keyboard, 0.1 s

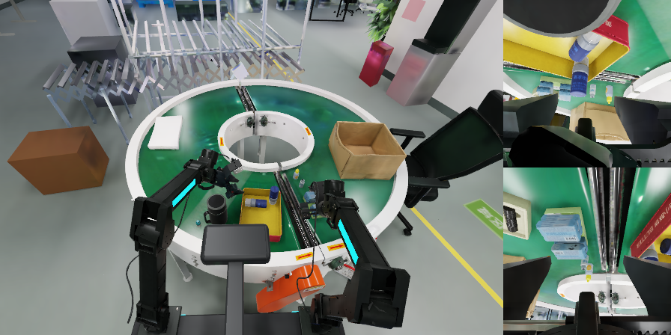R 282 716 470, 5 84 53, -99 10 -8, 83. L -31 702 570, 71 67 24, -38 7 92, 62. Camera 870, 2 72 70, 100 -3 0

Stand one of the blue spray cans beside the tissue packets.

R> a5 r6 s11 i6 j1 L> d19 f8 w10 i1 e4 l1
